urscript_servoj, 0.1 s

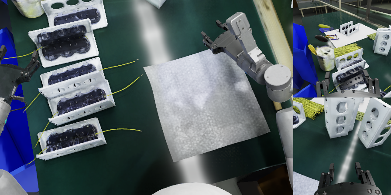R joints 6 27 -7 -104 12 38 25, 543 -178 116, 79 42 -45, 52 -84 13, 46. L joints 2 13 -31 -125 -1 50 -47, 468 323 245, 93 -25 -26, -26 -97 -1, 70. Camera 124 49 1062, 25 -2 -97, -9 -100 0
servoj([0.0993, 0.4791, -0.1164, -1.8209, 0.2059, 0.6552, 0.4414]) # right
rq_move(89) # right
servoj([0.0366, 0.2215, -0.5439, -2.1778, -0.0253, 0.8690, -0.8278]) # left
rq_move(0) # left

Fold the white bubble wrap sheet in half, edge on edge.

servoj([0.2056, 0.5776, -0.1991, -1.7794, 0.1961, 0.6726, 0.5825]) # right
rq_move(88) # right
